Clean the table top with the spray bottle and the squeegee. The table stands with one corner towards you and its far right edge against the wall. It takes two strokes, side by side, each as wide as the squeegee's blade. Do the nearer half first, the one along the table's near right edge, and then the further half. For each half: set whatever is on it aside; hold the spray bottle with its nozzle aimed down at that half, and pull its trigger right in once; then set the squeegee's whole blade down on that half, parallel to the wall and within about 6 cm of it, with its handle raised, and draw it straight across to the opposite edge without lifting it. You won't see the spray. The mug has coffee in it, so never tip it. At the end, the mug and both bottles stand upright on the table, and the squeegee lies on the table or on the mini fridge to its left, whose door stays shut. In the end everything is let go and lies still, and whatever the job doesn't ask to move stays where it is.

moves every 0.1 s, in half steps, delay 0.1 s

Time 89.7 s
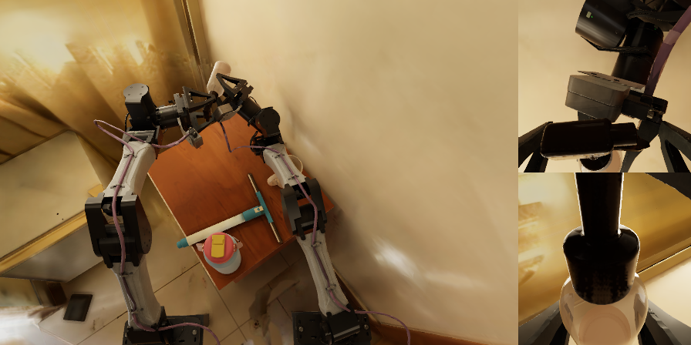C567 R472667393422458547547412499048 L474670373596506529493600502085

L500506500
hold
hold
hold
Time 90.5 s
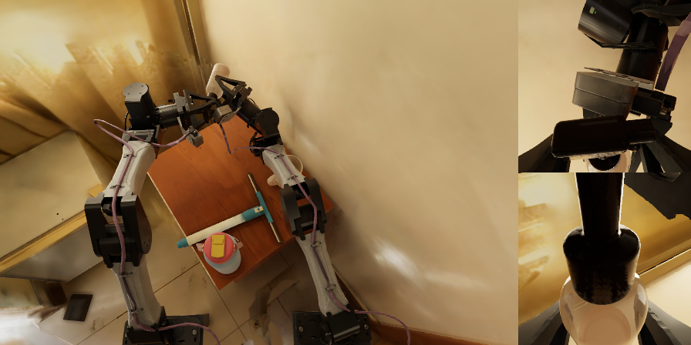C567 R471669393421460547546411501048 L474670374595506530493600503051

R503484499 L501512494494502499476
R503484499 L501512494494502499476
R503484499 L501512494494502499490
R503484499 L501512494494502499490
R503484499 L501512494494502499490
R503484499 L501510494494502499490
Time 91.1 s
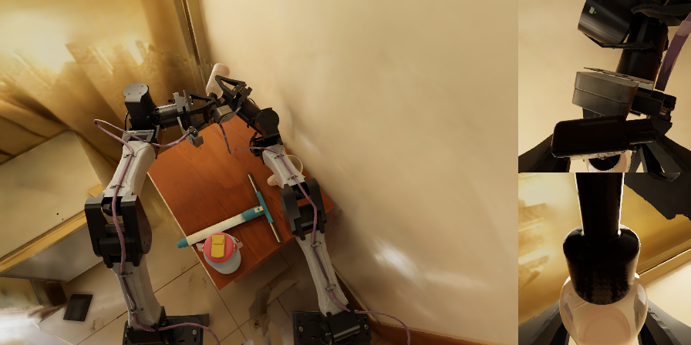C567 R471669393421460547546411501048 L474670374595506530493600503051

R503484499 L501510494494502499534
R503484499 L503508495494502499534
R503484499 L502506497496502500526
R499488497 L503492499
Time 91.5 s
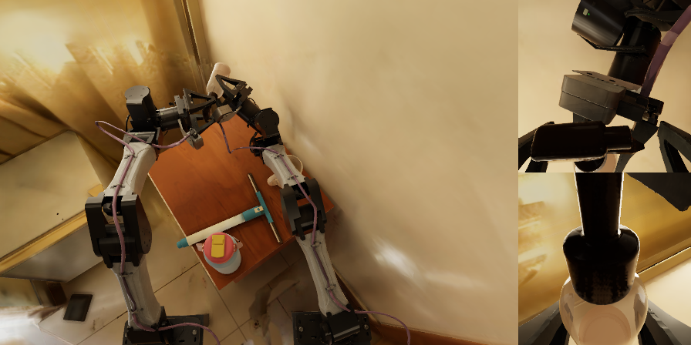C567 R472669393422459548546411499048 L474672373595507530493600498084

R499492497 L502488501
R498494496 L502486501507502500500
R498496496 L484486495507502500500
R498496496 L468484491507502500500
R498496496 L449484480504498500500
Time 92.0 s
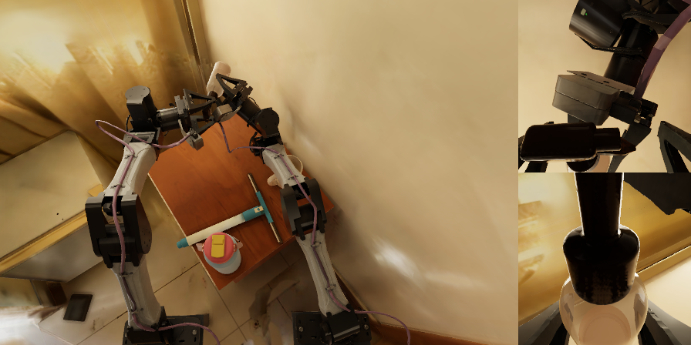C567 R472668393423458548547412499048 L474673373595507530494600497084

R499496497 L432486470503496499500
R505496496495496501490 L427488458497482501500
R522496499489498503490 L429488452493472500500
R544498496478500506490 L439496442484456500500
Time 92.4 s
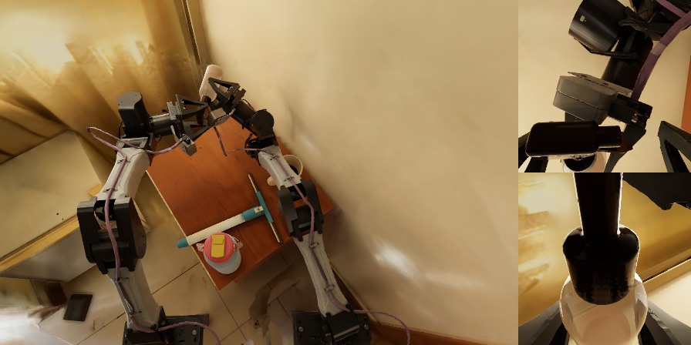C567 R466670390419460543544410500048 L468675368595508532495599491084

R562486490470502508490 L451494441481446501500
R567462465465500512490 L464490438476440502493
R566438446464500518490 L468490440471436502493
R570440427461498519490 L467502433462444498492
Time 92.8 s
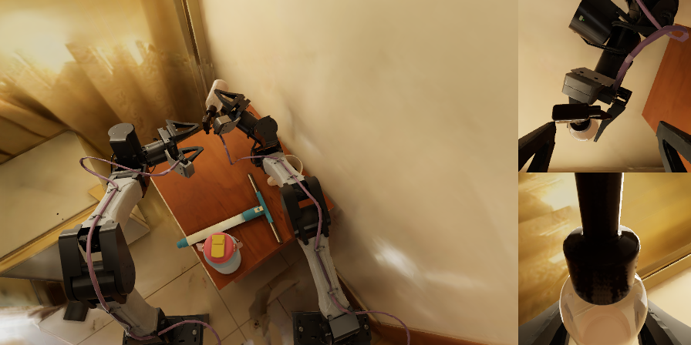C567 R472678387419471551543412518048 L463681353585516550499595470080

R560470412456494516490 L467504425458454496500
R555510398448492514490 L465510417450474490494
R559534391442494512490 L465520408445490484500
R565542380441496510490 L464532403440498479494
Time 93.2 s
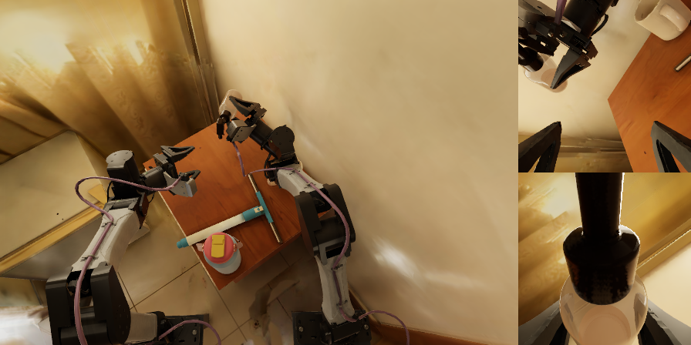C567 R482672373421478557549421537048 L459686339575529559509584447072

R571536374445498512490 L474540390438504475500
R570534367449500512490 L486540381437502473494
R565540364449500512490 L491536377440498472500
R560550361446498513490 L492534378440492472494
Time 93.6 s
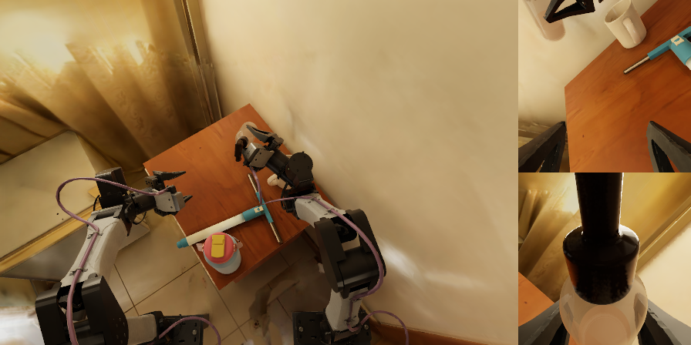C567 R494677352423490563553435555048 L454697323577540549521557420065

R558556360446498513490 L495532381442488473495
R561566364442500517490 L497536390444488472500
R563576368438502519490 L500540393447488472500
R570592395431508523490 L503540416460490474500
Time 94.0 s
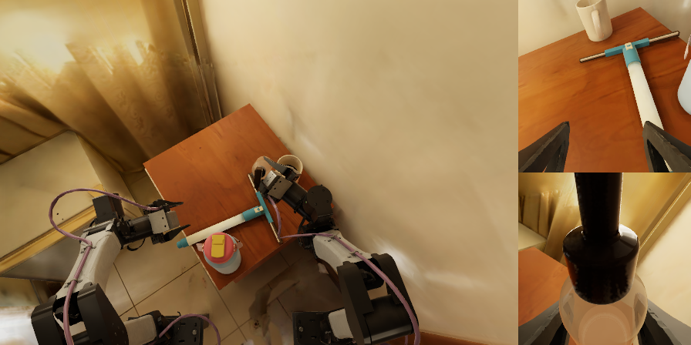C567 R505682331426500567559453565048 L452707304579546540534522408059

R577606420426514524490 L508542438471492478500
R575616451426518524490 L511536469486498485500
R568626466429518523490 L509526492498498492500
R547616474442512520490 L501506510509500496500
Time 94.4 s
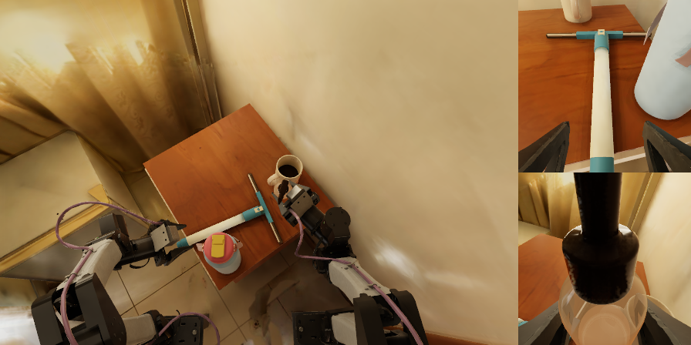C567 R520693322435513575572479566048 L454716292582546533539497408059

R529608478453506517490 L497494517513500498500
R510592476465498512490 L495486520514500499500
R500570477478494510490 L496484519513500498500
R492540477490492510490 L496482519513500498500
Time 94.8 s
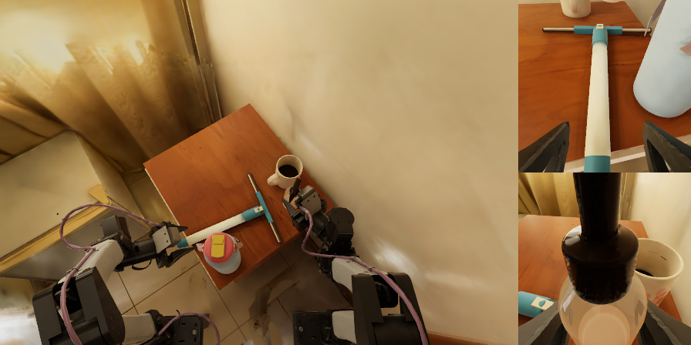C567 R527707322442526577579496561048 L454718292582546533539496408059

R488522477493490508490 L497482517513500498500
R486512476496490507490 L497482517513500498500
R486510476496488507490 L498482515513500498500
R486512476494490506490 L496482514513500498500
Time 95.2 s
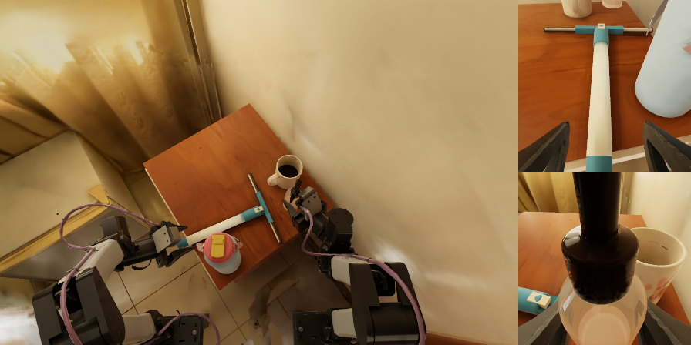C567 R527710322442527577580498560048 L454718292582546534540497408059

R485514475494488506490 L496482514513500498500
R486516473492488507490 L499482513513500498500
R486516473492490507490 L499482513513500498500
R486516473492490507490 L497482512513500498500
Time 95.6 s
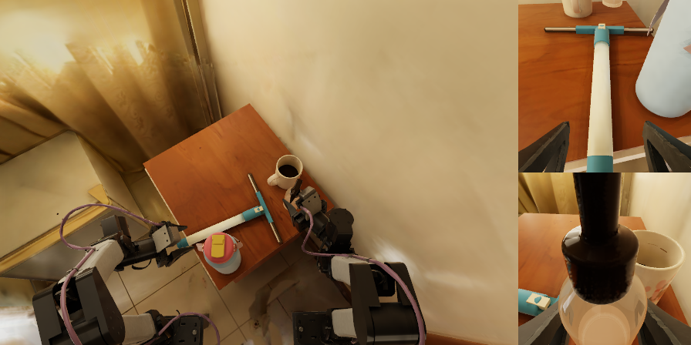C567 R527709322442526577580497560048 L454718292582546534540497408059

R486516473492490507490 L497480512513502498500
R486516473493488505490 L497480512513502498500
R486516473493488505490 L499480513513502498500
R487514479494490506490 L499480513513502498500
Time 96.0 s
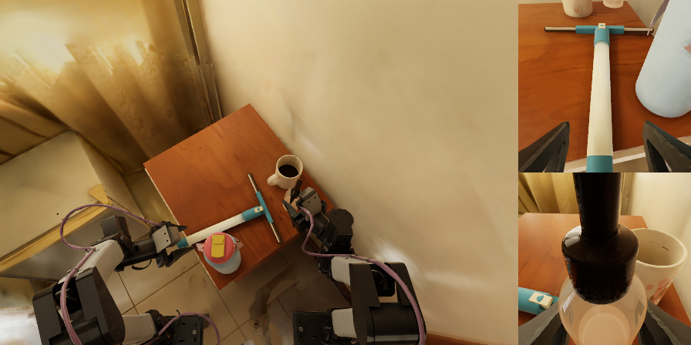C567 R527710322442526577579499561048 L454719292582546534540497408059

R489512482495492504490 L499480513513500498500
R489512482495492504490 L497480512513500498500
R489514482494492503490 L497480512513502498500
R489514482494492503490 L496480514513502498500
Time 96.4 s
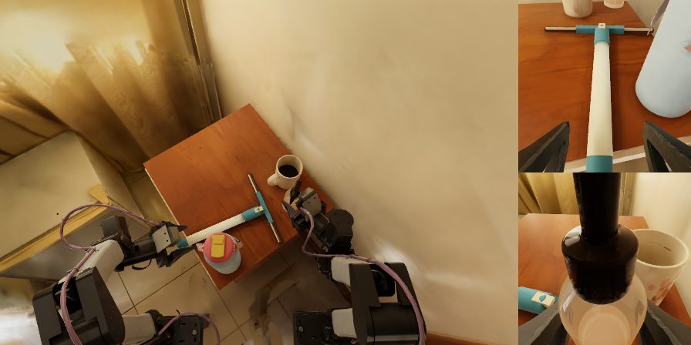C567 R527709321441526577579499561048 L454719292582546534540496408059

R489514482494492503490 L499480513513502498500
R489514482494492503490 L499480513513502498500
R489514482494492503490 L499480513513502498500
R489514482494492503490 L497480512513500498500
R491514483494492503490 L496480514513500498500
R493510489496494502490 L497482512513502498500
R497508494 L497482512512502500500
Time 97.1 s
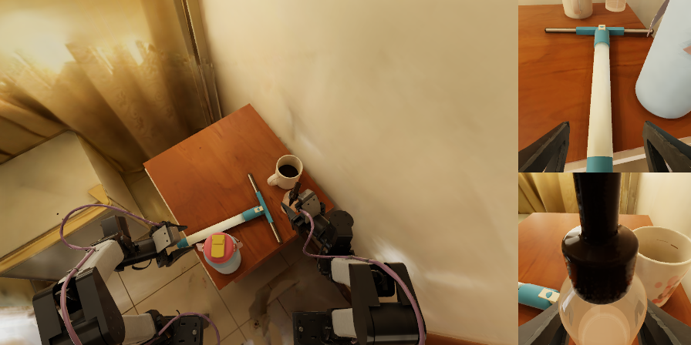C567 R526710320439526575577500563048 L454718293582546534540497408059

R500508496 L497484512512502500500
R501504498 L497484512510500499500
R501504498 L497484512510500499500
L497484512510500499500
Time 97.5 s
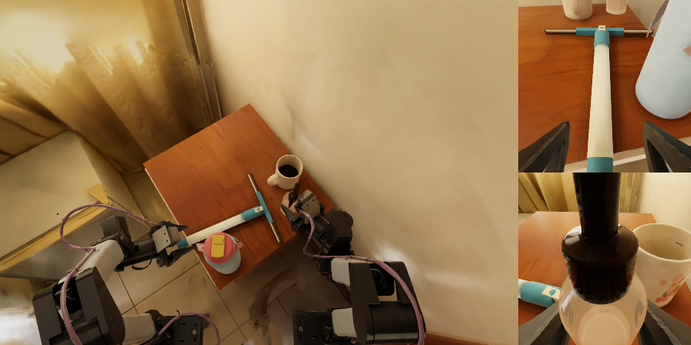C567 R526711319438527574577501564048 L454718293582546534540497408059

L496484511510500499500
L498494524515500502500
L500506535520498502500
R502506501503500499490 L508528537521498503500
R501510505507500500490 L518546533518500501500
R502522504507500500490 L518548529514500499500
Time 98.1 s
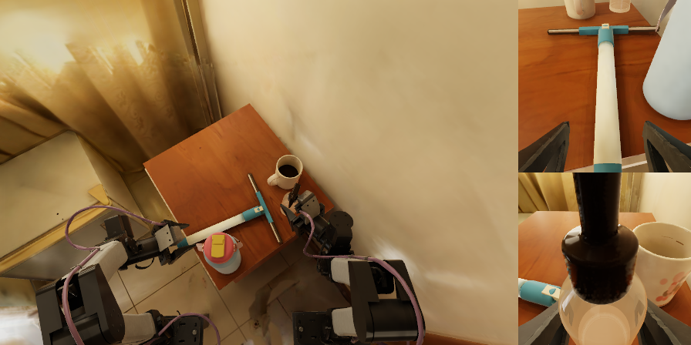C567 R526712319438527574577501564048 L455722294582545536540501408059

R501528503505500499490 L513540529516500500500
R501522503505500499490 L505526528516500500500
R500512504508500498490 L502516524516500500500
R500510504508500498490 L501512522514500499500
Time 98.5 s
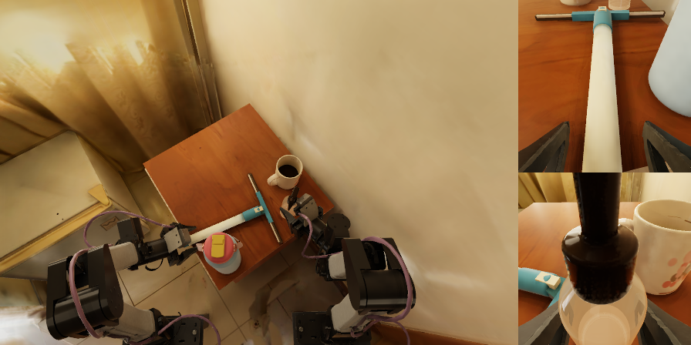C567 R526718319438528573577503564048 L458730295582545536540500408059

R501514503506500497490 L503512515512500500500
R500514500 L503506511510502499500
R502516497497500498490 L501498510508502498500
R503518495492502498527 L499500509506502501460
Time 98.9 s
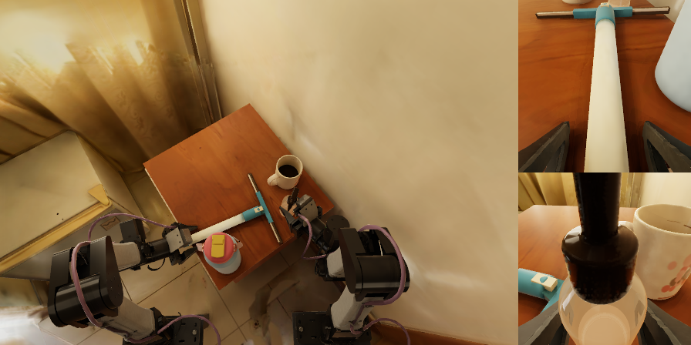C567 R526719319437524574576500565048 L459732296583543537540501408059

R503518495492502498527 L499500509506502501460
R503518495492502498524 L499500509507502504460
R503518495493502496500 L498500508507502504473
R503518495493502496500 L498500508507502504473
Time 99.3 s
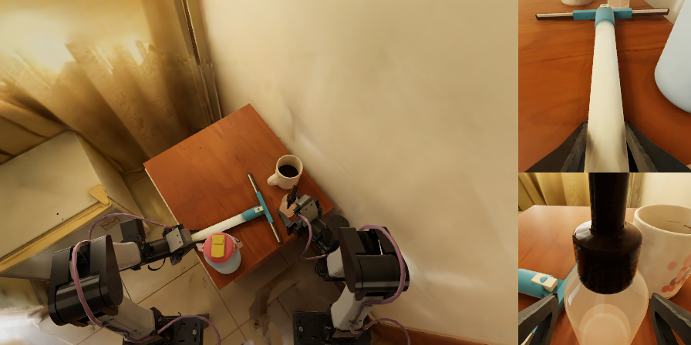C567 R526719319437524574576500565073 L459732296583542537540501408028

R502518497493502496500 L498500508507502504473
R504514493491502495500 L498500508505502503490
R508512491490502494500 L498500508505502503490
R510508487488502493500 L498500508505502503490
R513502486487502490500 L498500508505502503490
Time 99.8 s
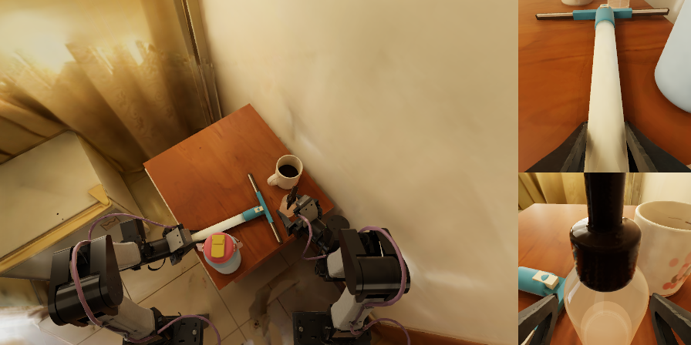C567 R526719319437525574576501565073 L459732296583542537540501408028

R514500480484500488500 L498500508505502503490
R517502475479500485500 L498500508505500503490
R519506467474500485500 L499480509506500501490
R519510463471500483500 L499462509507500500490
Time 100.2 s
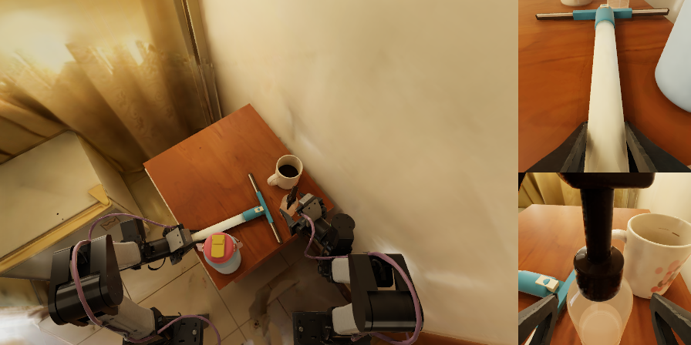C567 R528714318439528574577498564073 L459732296583542537540502408028

R518510462466498483500 L498438511508500498490
R519506463466498483500 L495416516507500495490
R520498465466498483500 L481402524504498498490
R519494460466498483500 L469400526499494502490
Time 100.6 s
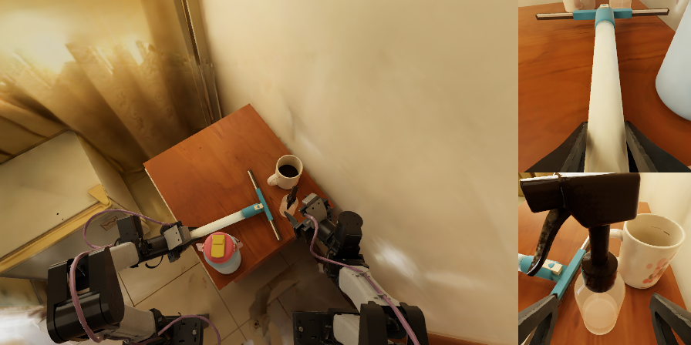C567 R531708315442537573577497563073 L458726298582543538539506408028

R518482457465498484500 L445400535491488511490
R518468457465500484500 L425402542484484519490
R518448457468500484500 L412404560479478525490
R518438457468500484500 L411408569474476529490
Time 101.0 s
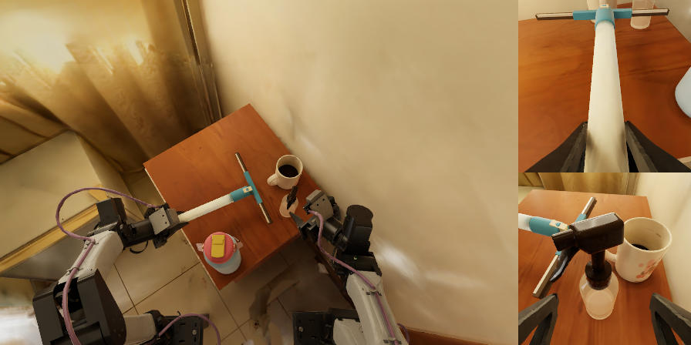C567 R533701312444545570577497564073 L451714306577549541543508410028

R516442456469500486500 L436418586472470525490
R515450458470502487500 L460432601469464521490
R511470458471500490500 L498450615472464516490
R511476460476500490500 L528458627476468514490
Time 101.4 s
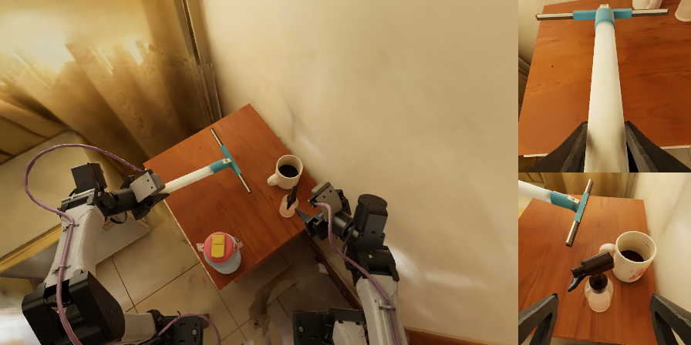C567 R535686311446551567577497564073 L438699322562564546551511415028

R507492467480500491500 L552454630483472509490
R506500474486502492500 L563448631489474507490
R504508477488500493500 L572446618493478508490
R504504481492500493500 L579448611494484510490
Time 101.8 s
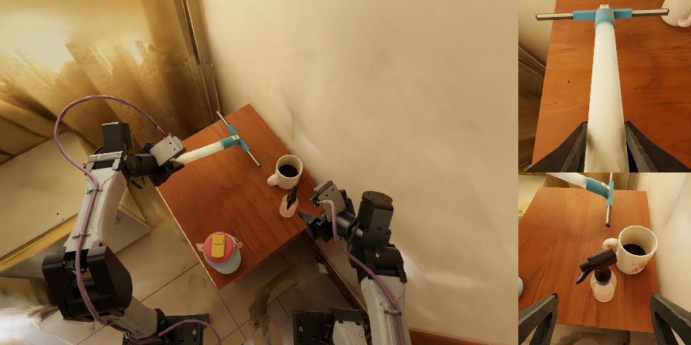C567 R536683308447557563577501564073 L447695342552574542557506418028

R504500486494500494500 L572460588494492510490
R503498488496500495500 L563472571494498510490
R504496489497500494500 L543488546492500509490
R503496490497500494500 L533498535493502508490
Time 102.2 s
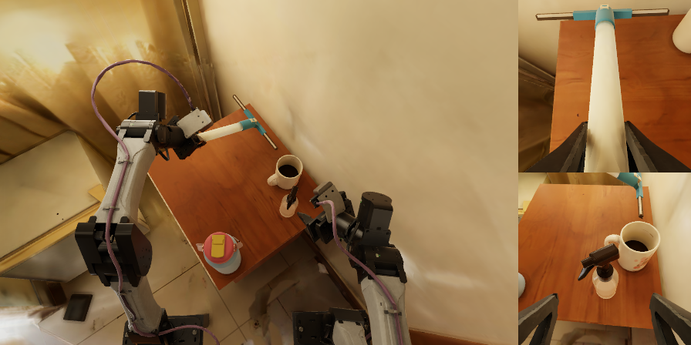C567 R536684307447559562577502564074 L462691358548578540556507418028

R503496490497500494500 L524506526497500505490
R503496490499500495500 L521510524501500503490
R503496490499500495500 L513498517
R503496490 L505484519507498500490
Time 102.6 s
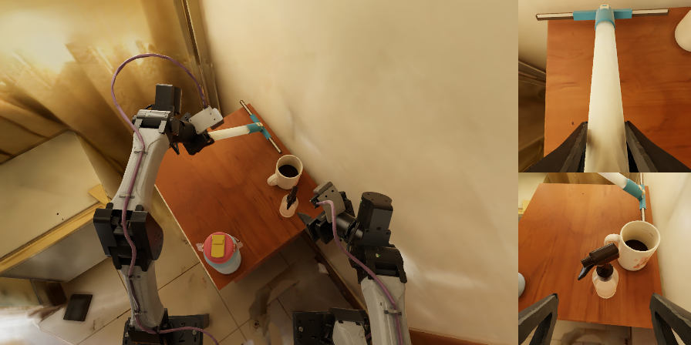C567 R536684307447559562577502564074 L467696362545583532553504416028

R503496490499500495500 L501470519510496499490
R503496490499500495500 L498464520513496498490
R502496492 L499466518513496498490
R501496494 L499468518511496497490
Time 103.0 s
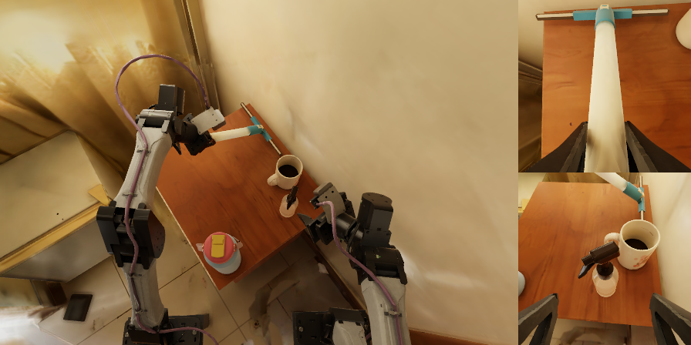C567 R537684306448559561577501564074 L468697362544584532553504415028

R500498496 L500468516511496497490
R501498498 L502468517512498495490
L502468517512496495490
L502468517512496495490
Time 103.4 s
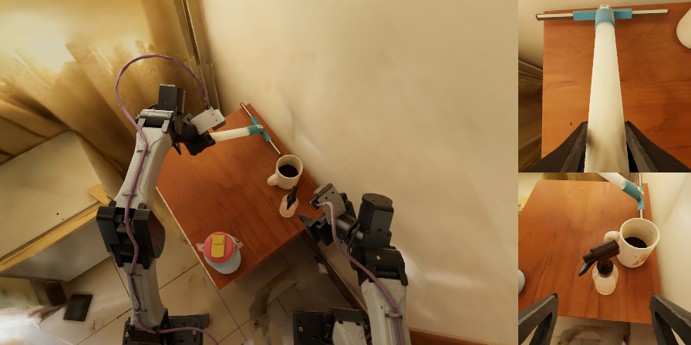C567 R537683306449560561577501564074 L468697362544584532553504416028

L502468517512496495490
L502468517512498495490
L502468517512498495490
L500468516511498497490
L500468516511498497490
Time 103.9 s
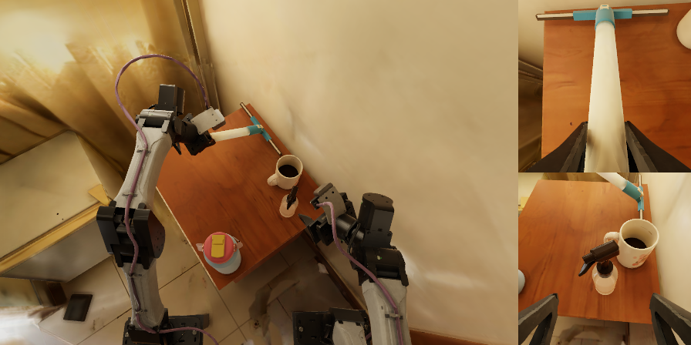C567 R537683306449560561577500564074 L468697362544584532554504416028

L500468516511498497490
L500470516511498497490
L500470516511498497490
L501474514509498496490
L501476514509498496490
L501476514509498496490
L502476513509498496490
L502476513509498496490
L499476513509498496490
L500476512509498496490
